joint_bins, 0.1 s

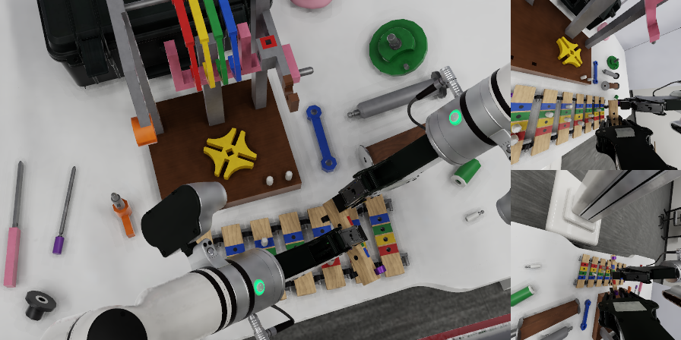R joints 29 94 -125 -64 94 58 175, 298 -93 103, -2 61 -80, -20 78 60, 18. L joints -21 -113 141 69 -86 -23 -10, 258 -77 81, 20 -77 -61, 2 -62 79, 23. Camera 110 69 822, 32 -9 -94, -27 -96 0

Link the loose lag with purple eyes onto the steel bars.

128 129 128 129 128 127 127 76 128 128 128 128 128 128 128 37
